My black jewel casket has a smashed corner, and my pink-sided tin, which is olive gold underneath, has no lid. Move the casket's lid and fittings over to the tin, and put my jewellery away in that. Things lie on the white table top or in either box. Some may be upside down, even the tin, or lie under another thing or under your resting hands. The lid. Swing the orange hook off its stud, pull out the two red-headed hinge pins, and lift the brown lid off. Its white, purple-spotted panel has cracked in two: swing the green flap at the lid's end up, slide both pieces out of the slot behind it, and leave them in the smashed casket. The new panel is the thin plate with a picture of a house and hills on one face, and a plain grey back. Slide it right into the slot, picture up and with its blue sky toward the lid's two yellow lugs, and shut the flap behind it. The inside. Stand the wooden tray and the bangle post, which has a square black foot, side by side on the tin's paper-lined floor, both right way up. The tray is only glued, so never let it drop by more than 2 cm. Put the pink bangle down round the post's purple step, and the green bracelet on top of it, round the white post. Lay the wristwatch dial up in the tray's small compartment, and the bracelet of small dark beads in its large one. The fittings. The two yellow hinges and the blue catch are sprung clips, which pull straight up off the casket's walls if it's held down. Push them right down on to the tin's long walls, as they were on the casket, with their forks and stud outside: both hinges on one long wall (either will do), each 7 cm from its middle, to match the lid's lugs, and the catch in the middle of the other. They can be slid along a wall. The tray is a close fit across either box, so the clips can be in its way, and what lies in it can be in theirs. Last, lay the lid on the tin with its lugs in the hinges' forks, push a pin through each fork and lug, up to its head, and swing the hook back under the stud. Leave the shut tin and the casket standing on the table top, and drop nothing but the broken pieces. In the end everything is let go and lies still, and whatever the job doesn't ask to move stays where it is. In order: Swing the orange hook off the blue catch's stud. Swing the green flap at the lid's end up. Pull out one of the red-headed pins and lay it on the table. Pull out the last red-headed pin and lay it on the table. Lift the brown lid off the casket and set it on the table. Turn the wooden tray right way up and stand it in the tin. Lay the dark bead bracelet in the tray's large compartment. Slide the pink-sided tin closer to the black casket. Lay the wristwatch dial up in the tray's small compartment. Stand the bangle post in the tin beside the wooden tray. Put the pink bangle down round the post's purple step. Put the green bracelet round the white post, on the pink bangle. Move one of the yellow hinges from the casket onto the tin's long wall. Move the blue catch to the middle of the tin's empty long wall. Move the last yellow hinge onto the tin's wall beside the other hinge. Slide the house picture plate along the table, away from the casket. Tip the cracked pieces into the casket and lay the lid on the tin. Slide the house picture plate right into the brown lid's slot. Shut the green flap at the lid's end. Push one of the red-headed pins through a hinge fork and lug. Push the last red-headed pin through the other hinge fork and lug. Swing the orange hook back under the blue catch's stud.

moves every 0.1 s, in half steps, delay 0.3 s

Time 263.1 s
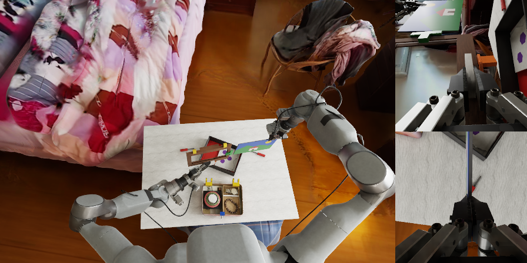C564 R586781372477597497480499598004e623673297 L518807357579500561501600499008e398743283

R490502497498498500497
R488502498e485492510
R486502498e483492510
R492502499498500500497
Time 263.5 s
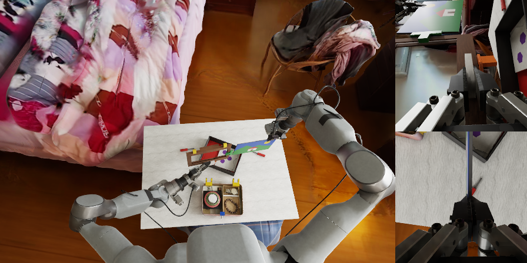C564 R584781372478597496480499598004e622673298 L518807357579500561501600499008e398743283

R494500499
hold
hold
hold
